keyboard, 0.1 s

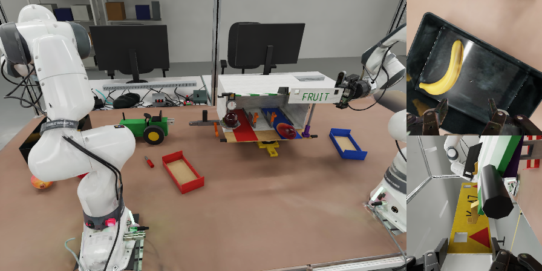R 539 358 876, -81 -5 -58, -4 100 -3, 62. L -728 534 1053, -1 100 1, 62 1 -78, 59. Camera 723, 0 53 85, 100 -1 0

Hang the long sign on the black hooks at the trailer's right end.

R> w1 x40
